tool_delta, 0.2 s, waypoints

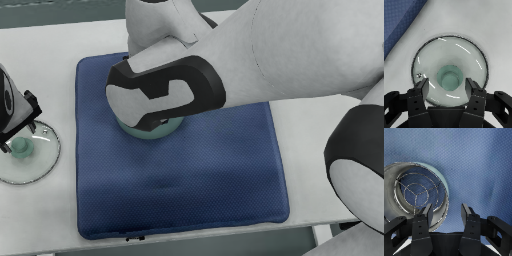R -67 821 501, -6 100 3, 18 4 -98, 42. L -356 914 487, 0 100 0, -68 0 -73, 53. Camera 984, 0 87 49, 100 0 0

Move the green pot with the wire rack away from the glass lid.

R500500500500500500501 L516494474502502500501
